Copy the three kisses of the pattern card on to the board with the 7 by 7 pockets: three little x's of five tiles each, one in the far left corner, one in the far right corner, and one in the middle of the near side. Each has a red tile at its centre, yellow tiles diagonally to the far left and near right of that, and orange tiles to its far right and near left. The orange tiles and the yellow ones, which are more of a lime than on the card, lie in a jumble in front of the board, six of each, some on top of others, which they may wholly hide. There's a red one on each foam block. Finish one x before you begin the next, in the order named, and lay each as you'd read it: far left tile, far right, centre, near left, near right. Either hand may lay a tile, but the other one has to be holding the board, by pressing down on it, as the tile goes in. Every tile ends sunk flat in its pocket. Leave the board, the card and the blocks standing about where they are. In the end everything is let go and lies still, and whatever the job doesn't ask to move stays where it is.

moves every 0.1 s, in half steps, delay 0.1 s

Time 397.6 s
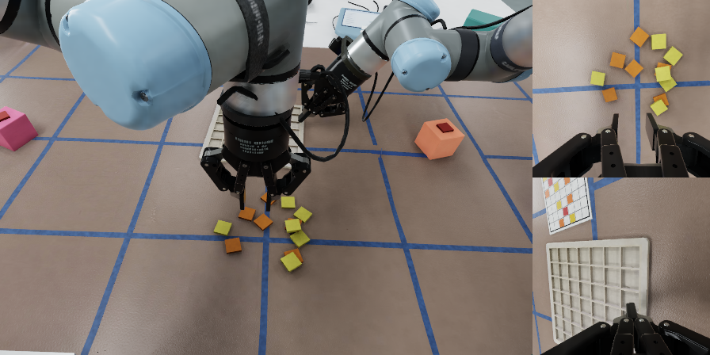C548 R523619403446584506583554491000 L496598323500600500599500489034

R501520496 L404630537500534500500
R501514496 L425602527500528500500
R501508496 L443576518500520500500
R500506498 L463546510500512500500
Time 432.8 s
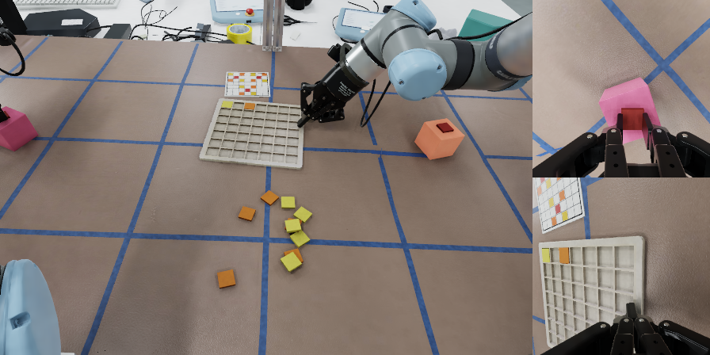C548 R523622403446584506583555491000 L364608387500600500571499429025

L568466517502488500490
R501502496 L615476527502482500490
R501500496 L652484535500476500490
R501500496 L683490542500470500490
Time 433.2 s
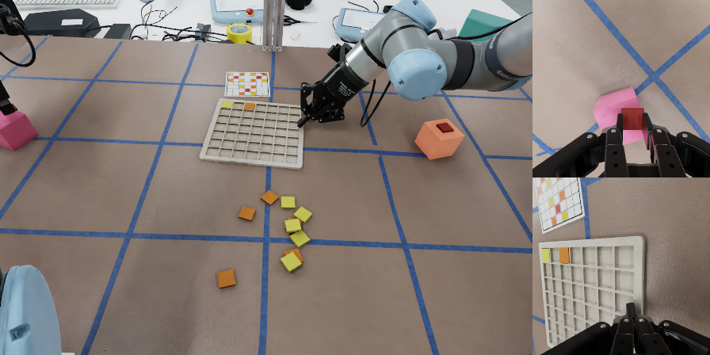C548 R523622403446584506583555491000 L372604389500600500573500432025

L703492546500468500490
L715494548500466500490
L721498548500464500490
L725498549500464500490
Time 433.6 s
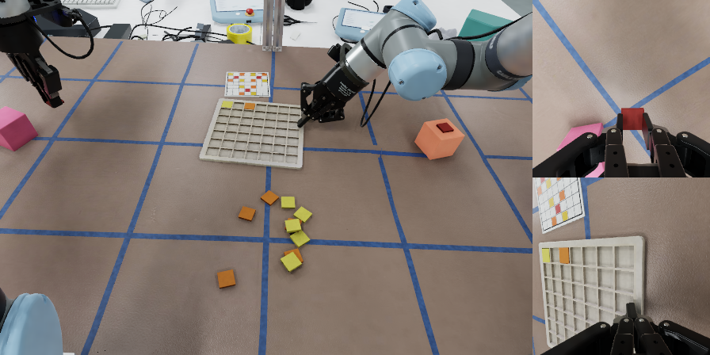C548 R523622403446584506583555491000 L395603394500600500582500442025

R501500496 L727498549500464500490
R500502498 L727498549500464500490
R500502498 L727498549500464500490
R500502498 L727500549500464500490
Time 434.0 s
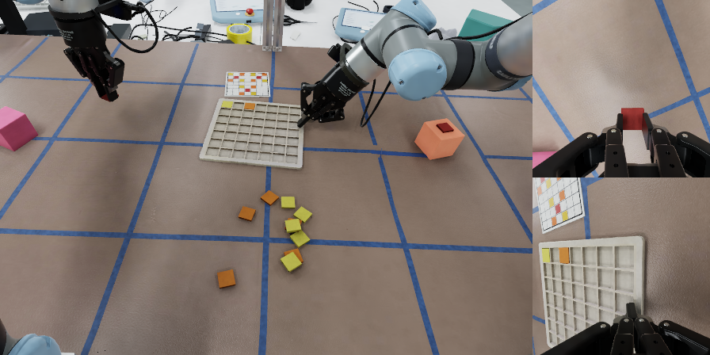C548 R523622403446584506583555491000 L422603400500600500589500455025

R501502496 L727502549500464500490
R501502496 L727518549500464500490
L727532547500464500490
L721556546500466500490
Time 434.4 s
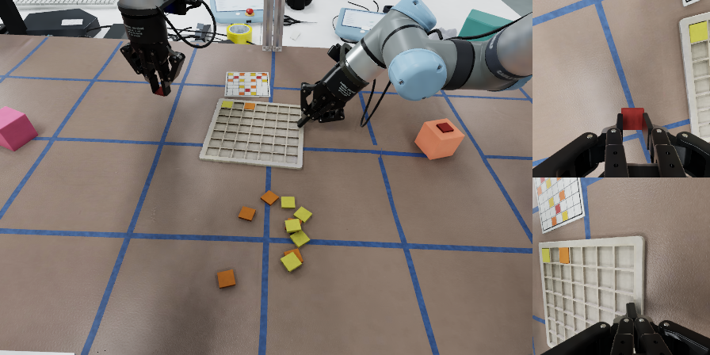C548 R523622403446584506583555491000 L449604407500600500595500469025

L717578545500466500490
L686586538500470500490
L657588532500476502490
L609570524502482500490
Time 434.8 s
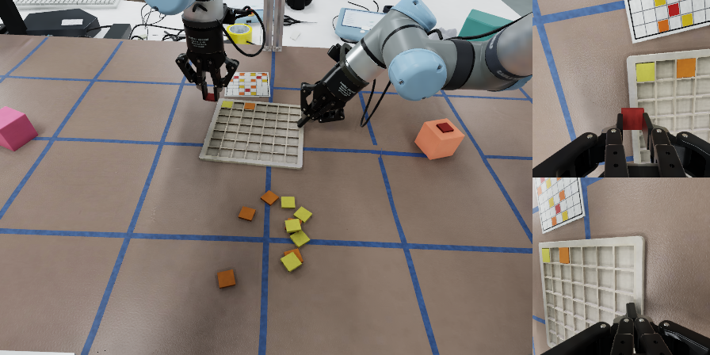C548 R523622403446584506583555491000 L474612412500600500598500482025

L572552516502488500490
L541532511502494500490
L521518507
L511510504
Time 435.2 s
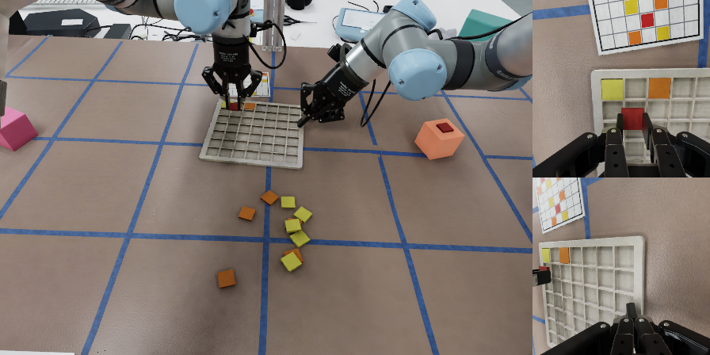C548 R523622403446584506583555491000 L485619414500600500599500488025

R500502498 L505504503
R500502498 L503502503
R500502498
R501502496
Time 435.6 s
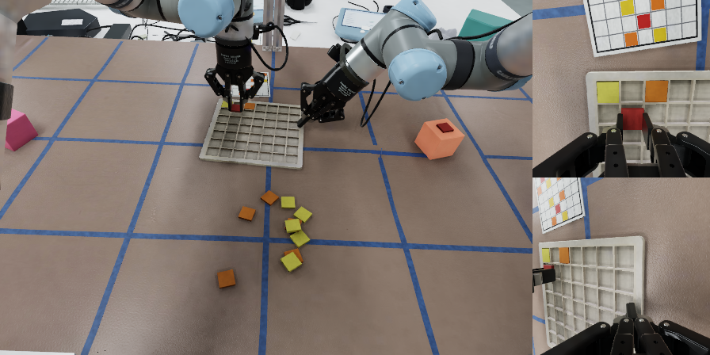C548 R523622403446584506583555491000 L485620414500600501599500489025

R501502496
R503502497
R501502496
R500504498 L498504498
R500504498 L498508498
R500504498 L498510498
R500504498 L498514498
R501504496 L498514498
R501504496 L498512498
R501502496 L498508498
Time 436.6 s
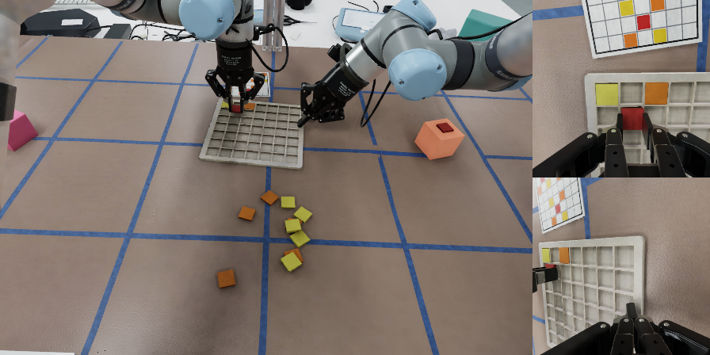C548 R523622403446584506583555491000 L485621415500600501599500489025

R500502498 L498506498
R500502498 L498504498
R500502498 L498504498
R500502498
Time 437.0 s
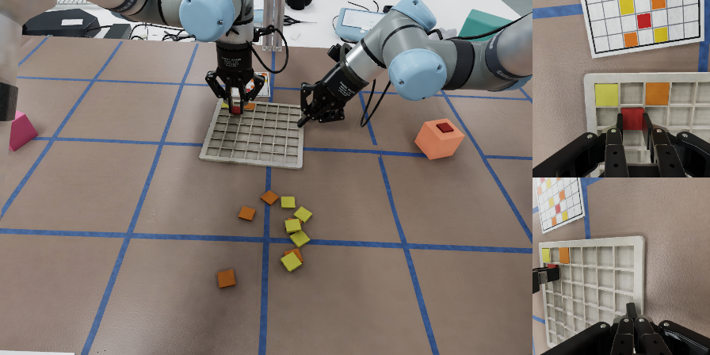C548 R523622403446584506583555491000 L485621414500600501599500489025

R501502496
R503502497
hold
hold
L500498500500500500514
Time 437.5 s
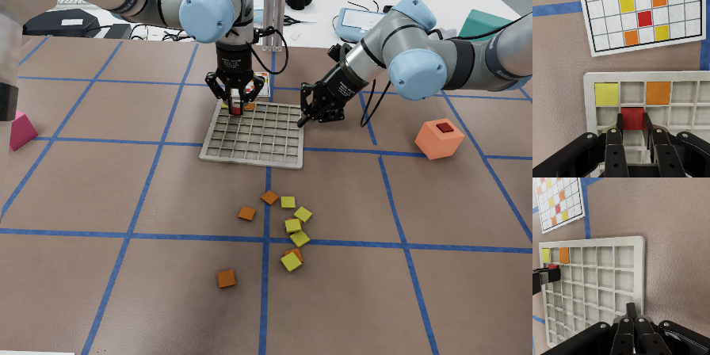C548 R523622403446584506583555491000 L485622414500600500599500488025

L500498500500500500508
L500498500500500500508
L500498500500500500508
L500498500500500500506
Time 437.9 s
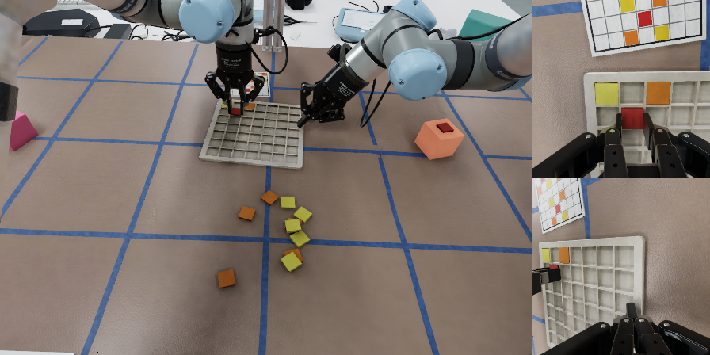C548 R523622403446584506583555491000 L485622414500600500599500488034

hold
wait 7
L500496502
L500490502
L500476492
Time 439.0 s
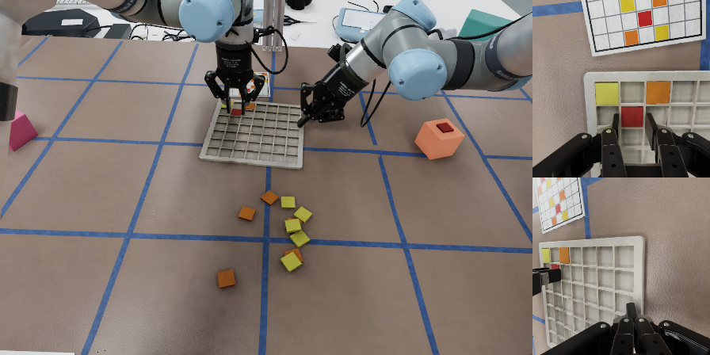C548 R523622403446584506583555491000 L485622414500600500599501488033

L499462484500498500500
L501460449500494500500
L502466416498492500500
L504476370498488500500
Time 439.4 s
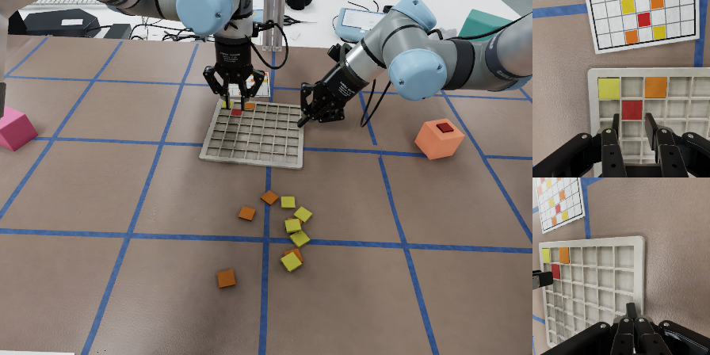C548 R523622403446584506583555491000 L485618412500600501599500489033

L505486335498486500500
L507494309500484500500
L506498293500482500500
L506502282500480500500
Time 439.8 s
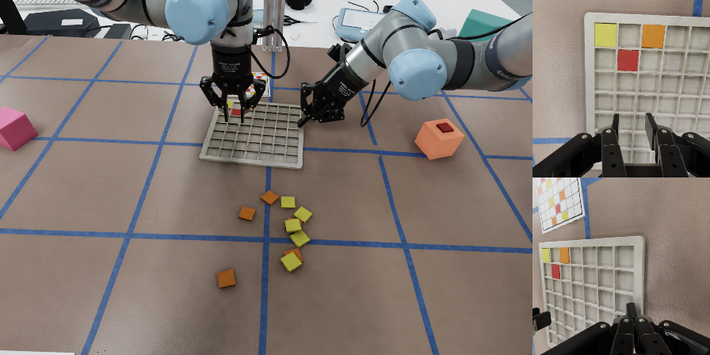C548 R523622403446584506583555491000 L486615392500600500600500496033

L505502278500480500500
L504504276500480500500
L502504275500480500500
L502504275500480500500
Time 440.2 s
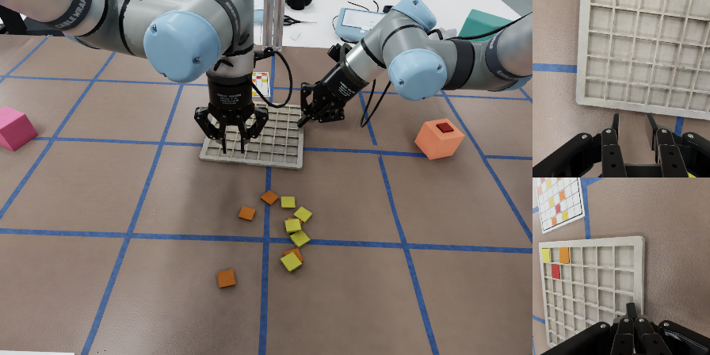C548 R523622403446584506583555491000 L486615369500600500600500503033

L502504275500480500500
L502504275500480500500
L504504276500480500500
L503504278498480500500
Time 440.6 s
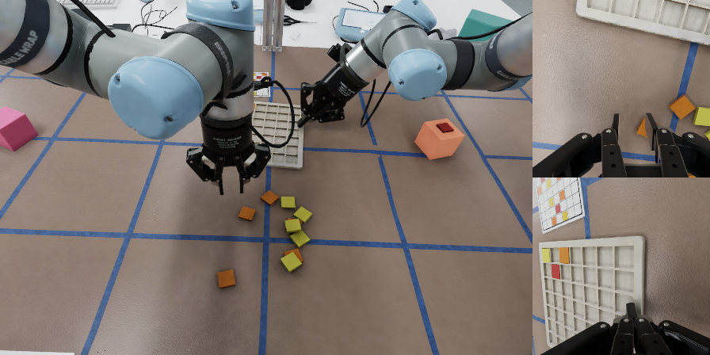C548 R523622403446584506583555491000 L487615342500600500599500511033

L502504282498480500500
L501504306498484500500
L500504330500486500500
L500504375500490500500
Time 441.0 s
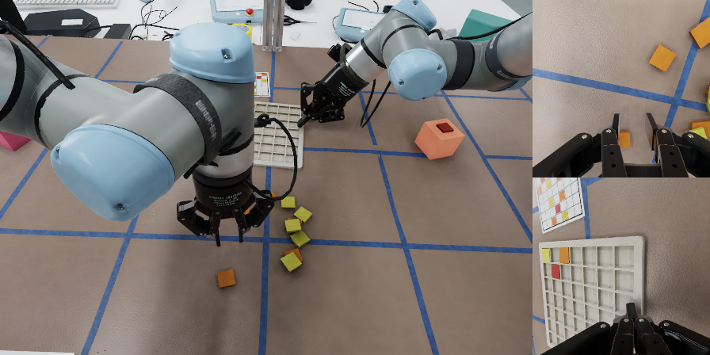C548 R523622403446584506583555491000 L488615317500600500598500519033

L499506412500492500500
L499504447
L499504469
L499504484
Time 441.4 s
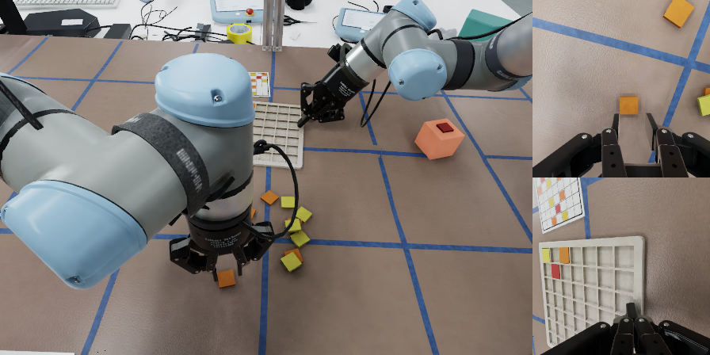C548 R523622403446584506583555491000 L488615305500600500597500523033

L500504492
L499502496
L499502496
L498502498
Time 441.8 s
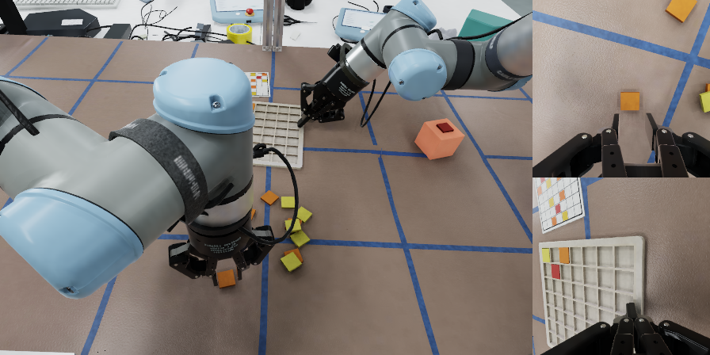C548 R523622403446584506583555491000 L488615304500600500597500523033

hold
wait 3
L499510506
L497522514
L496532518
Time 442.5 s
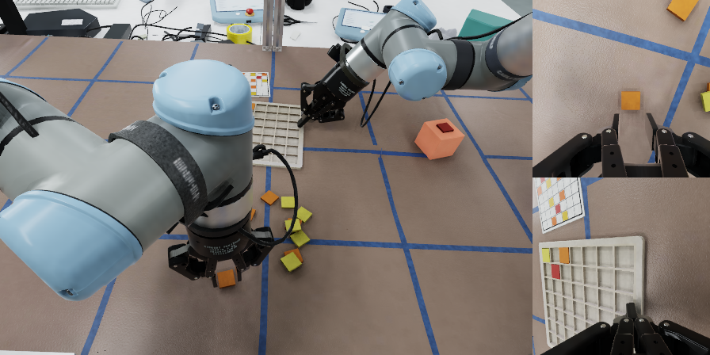C548 R523622403446584506583555491000 L487616304500600500597500523033

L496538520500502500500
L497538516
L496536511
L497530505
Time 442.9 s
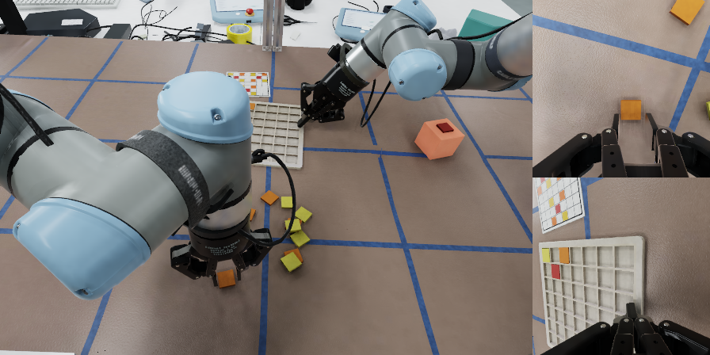C548 R523622403446584506583555491000 L487620305500600500597500523033

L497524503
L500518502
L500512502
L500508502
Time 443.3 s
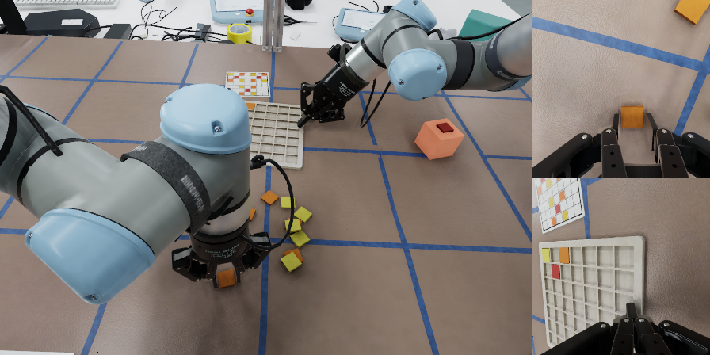C548 R523622403446584506583555491000 L487623306500600500597500523033

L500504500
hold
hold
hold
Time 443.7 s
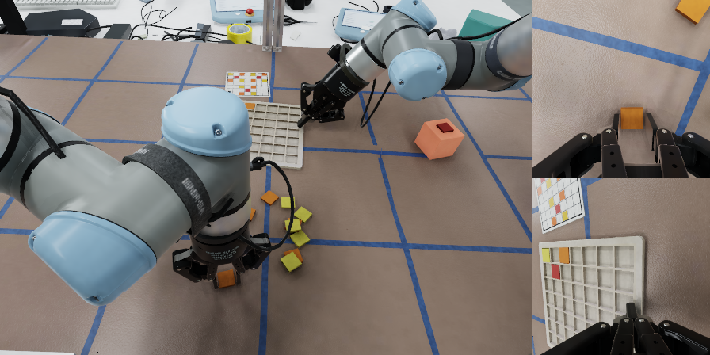C548 R523622403446584506583555491000 L487623306500600500597500523033

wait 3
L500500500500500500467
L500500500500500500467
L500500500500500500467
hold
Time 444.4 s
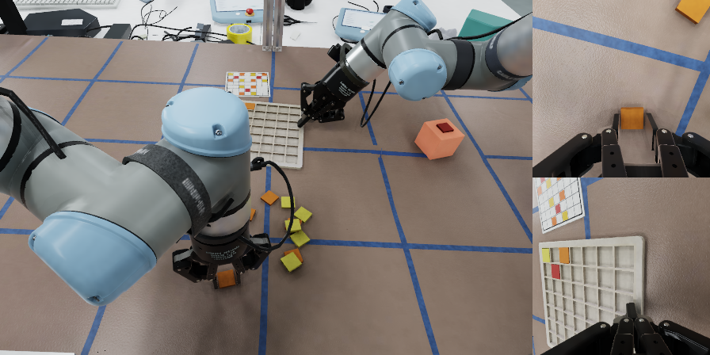C548 R523622403446584506583555491000 L487623306500600500597500523029

R500502498 L500500500500500500475
L500500500500500500475
L500500500500500500475
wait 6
L500496500
L500492500
L499474504
L500458510
L498450536500504500490
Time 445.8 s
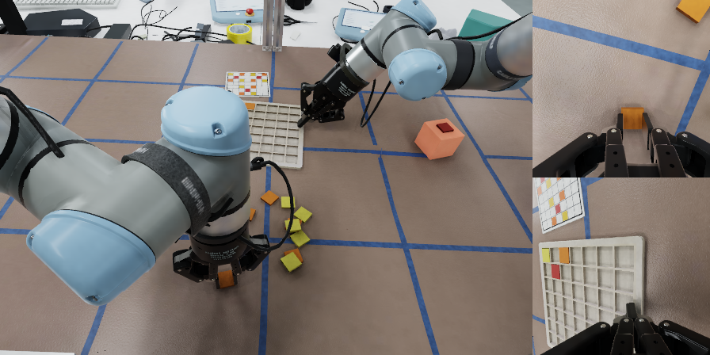C548 R523622403446584506583555491000 L487623306500600500597500523025

L495446560
L492458605500510500490
L488470641500514500490
L485480673500516500490
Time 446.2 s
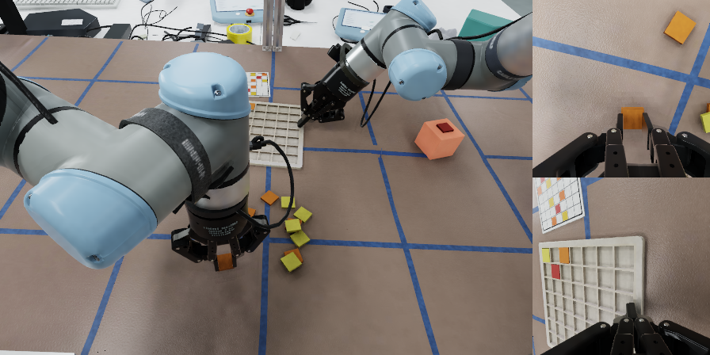C548 R523622403446584506583555491000 L486617312500600500598500521025

L480490694500518500490
L479494708500520500490
L478498714500520500490
L477500718500522500490
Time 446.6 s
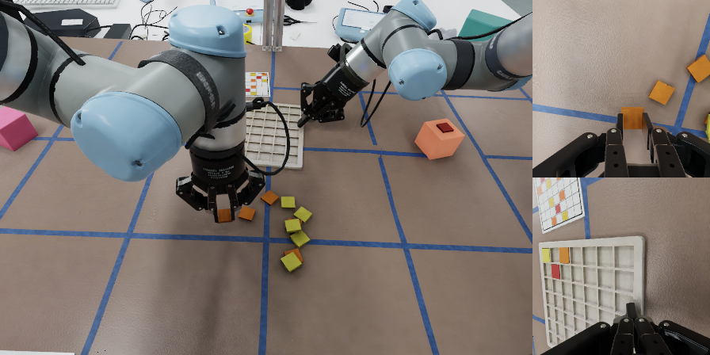C548 R523622403446584506583555491000 L484615334500600500599500513025

L477500720500522500490
L477500720502522500490
L477500720502522500490
L477500720502522500490
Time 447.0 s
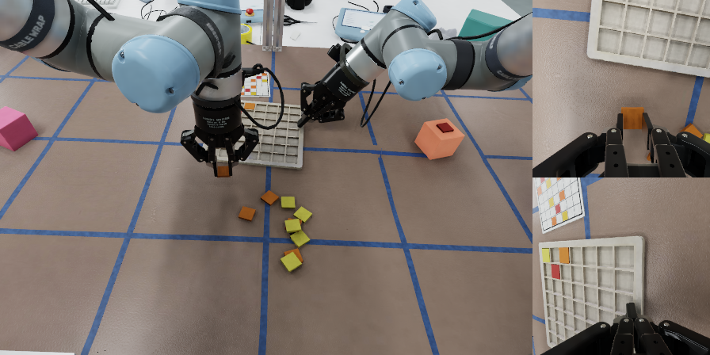C548 R523622403446584506583555491000 L482615364500600500600500503025

L477500720500520500490
L479502712500520500490
L478502704500520500490
L481514672500516500490
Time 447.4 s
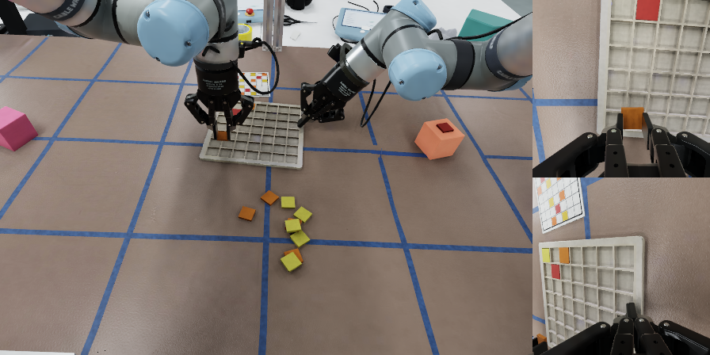C548 R523622403446584506583555491000 L479615386500600500600500496025

R501502496 L485526644500514500490
R501502496 L489530600500510500490
R500502498 L492530566500506500490
R500502498 L496522538
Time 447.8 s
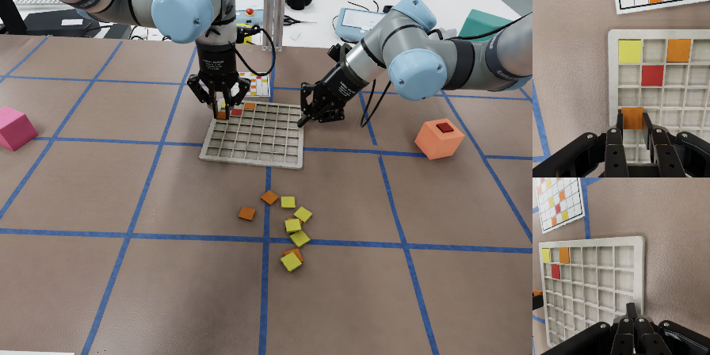C548 R523622403446584506583555491000 L478617404500600500599500490025

R500502498 L498514520
R500502498 L500508510
R500502498 L501504506
R500502498
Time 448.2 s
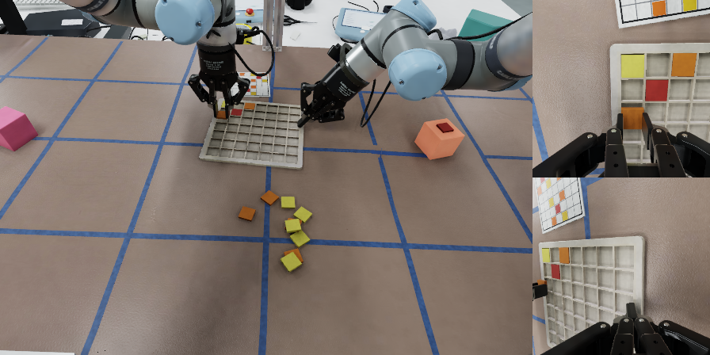C548 R523622403446584506583555491000 L477620408500600500599500489025

R501502496
R501502496
R500502498
R500502498
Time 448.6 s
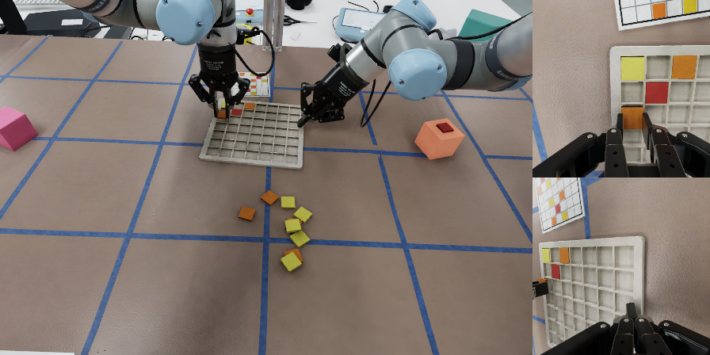C548 R523622403446584506583555491000 L477620408500600500599500489025

R500502498
R500504498
R500504498
R500504498
R500504498
R500502498 L498502498
R502502498 L498504498
R500502498 L498508498
R500502498 L500510498
R501502496 L500510498
L500508500
L500508500
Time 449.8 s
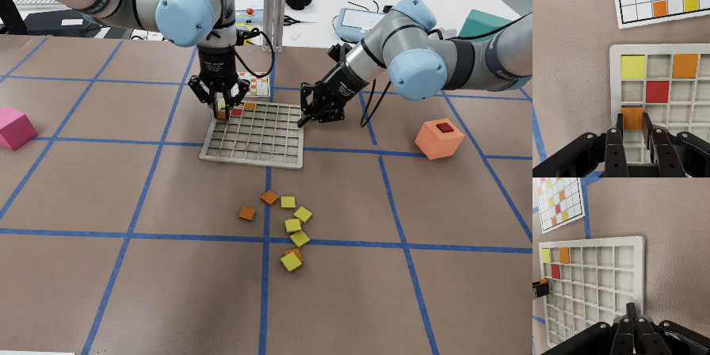C548 R523622403446584506583555491000 L477620408500600500599500489025

L500508500
L500508500
L500506500
L500506500
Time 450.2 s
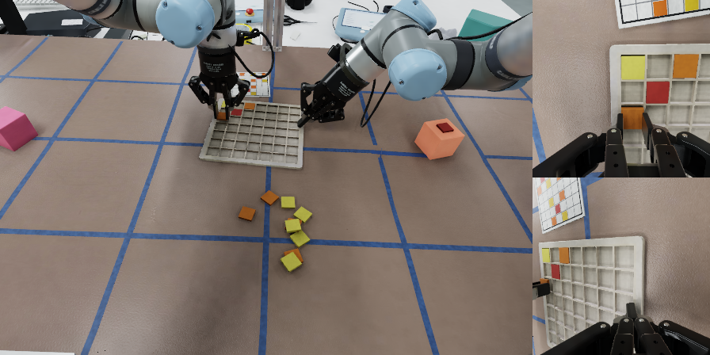C548 R523622403446584506583555491000 L477621408500600500599500489025

hold
hold
R500502498
R500502498
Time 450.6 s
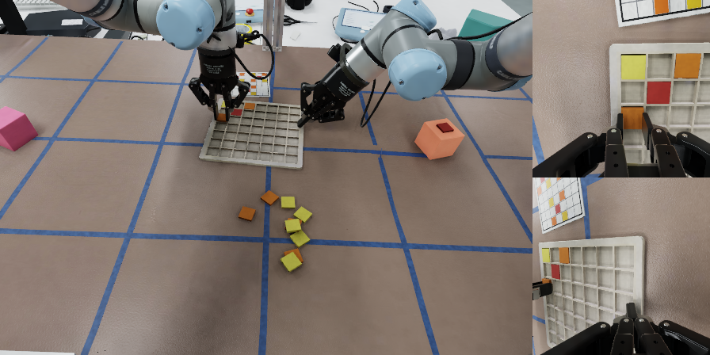C548 R523622403446584506583555491000 L477622408500600500599500489025

R500500498
R500500498
R500500498
R501500496 L500498500500500500514
R501500496 L500498500500500500508
R500500498 L500498500500500500508
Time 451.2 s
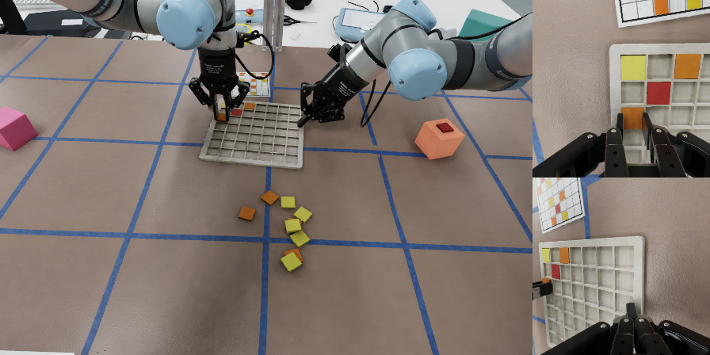C548 R523622403446584506583555491000 L477622408500600500599500489025

R500500498 L500498500500500500508
R500502498 L500498498500500500506
R500502498
R502502498
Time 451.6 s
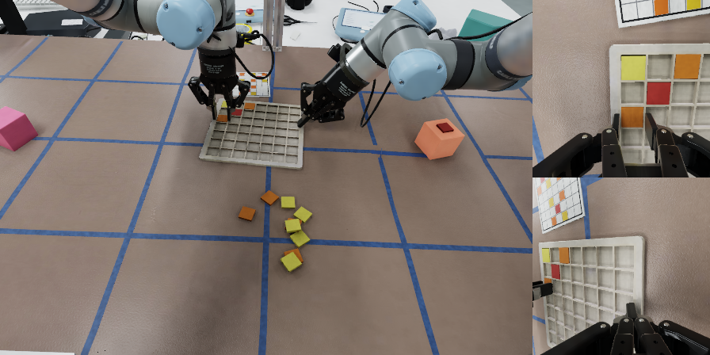C548 R523622403446584506583555491000 L477622408500600500599500489032

R501502496
R501502496
R501502496
R500502498
R500502498
R500502498
R500502498 L500496500
R500502498 L500490502
R501502496 L504472491500498500500
R500502498 L506456483
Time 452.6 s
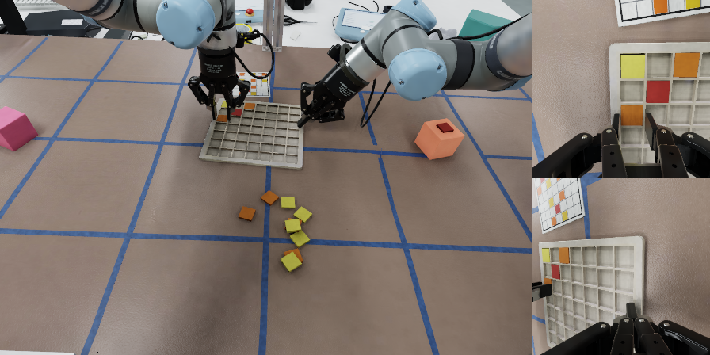C548 R523622403446584506583555491000 L477621407500600500599500489032

R500502498 L522454447500490500500
R500502498 L533456413500482500500
R500502498 L551470370500474500500
R501502496 L562480337500466500500
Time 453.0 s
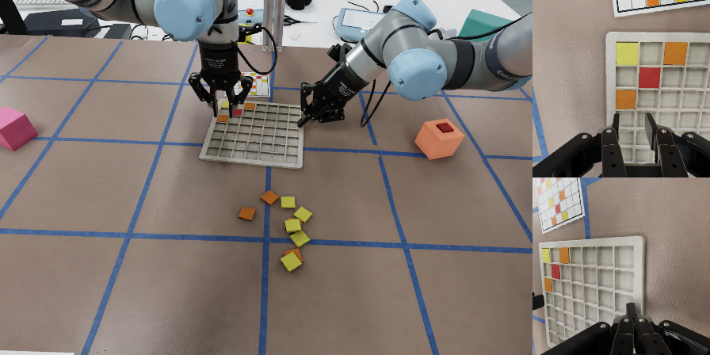C548 R523622403446584506583555491000 L479616402500600500600500492032

R500502498 L571488313500462500500
R500502498 L577494298500460500500
R500502498 L580498290500458500500
R500502498 L581500286500458500500
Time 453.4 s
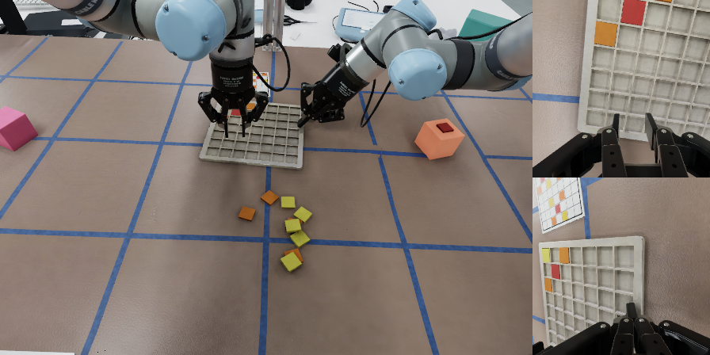C548 R523622403446584506583555491000 L488614381500600500600500507032

R500502498 L581500286500458500500
R500502498 L581500286500458500500
R501502496 L581500286500458500500
R500502498 L581500284502456500500
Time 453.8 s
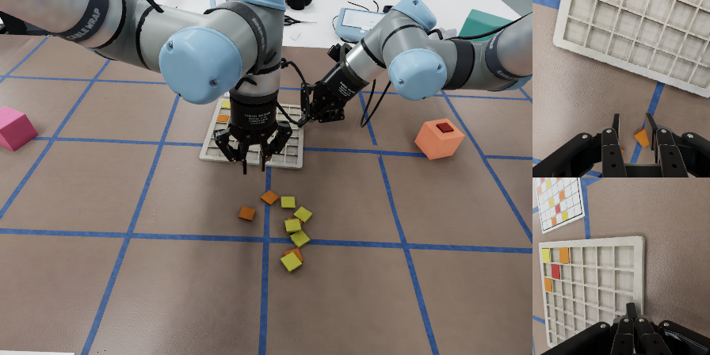C548 R523622403446584506583555491000 L498614355500600499597500524032

R500502498 L579500286502458500500
R500502498 L579500288502458500500
L570500310500462500500
L563500333500466500500
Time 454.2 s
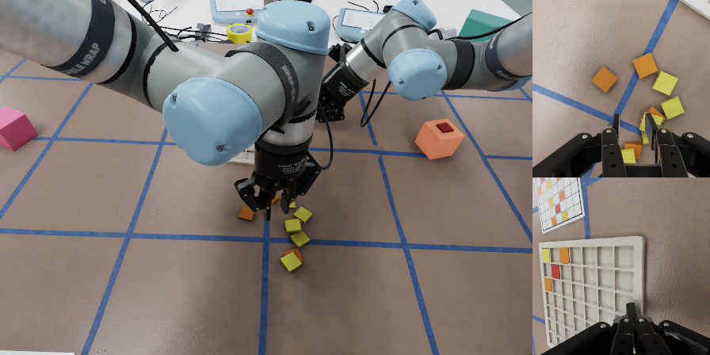C548 R523622403446584506583555491000 L508614329500600500591501541032

L545500379500476500500
L533500415500482500500
L519500449500490498500
L510500472
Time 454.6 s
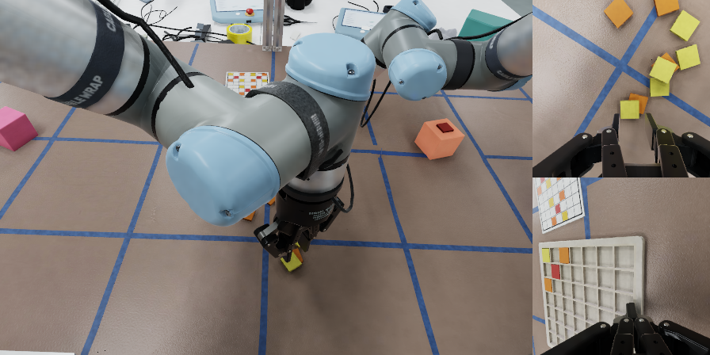C548 R523622403446584506583555491000 L514614313499600500586501551032

L505500487
L503500495
hold
hold
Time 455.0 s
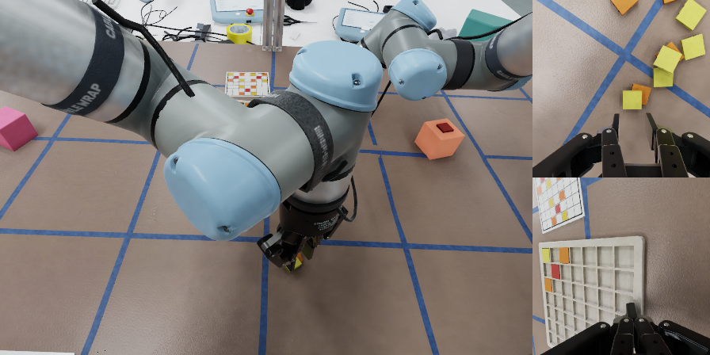C548 R523622403446584506583555491000 L514614310500600500585500553032

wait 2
L499506506
L496512509
L496514509
L494520511
L491524512
